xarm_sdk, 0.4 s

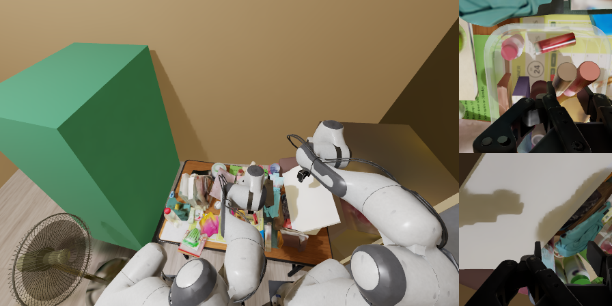R 468 -361 321, 0 0 -100, -64 76 0, 54. L 380 -112 133, -1 -4 -100, -100 7 0, 32. Camera -102 -3 1123, 66 2 -75, 5 -100 2
right.set_servo_cartesian([467.6, -361.2, 321.4, -179.8, 0.1, -139.8])
right.set_gripper_position(526)
left.set_servo_cartesian([379.5, -112.0, 133.1, 179.7, -2.1, -94.0])
left.set_gripper_position(307)

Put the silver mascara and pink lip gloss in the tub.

right.set_servo_cartesian([467.4, -361.0, 321.5, -179.8, 0.1, -139.8])
right.set_gripper_position(522)
left.set_servo_cartesian([387.3, -121.4, 76.5, 179.9, -4.7, -92.7])
left.set_gripper_position(0)
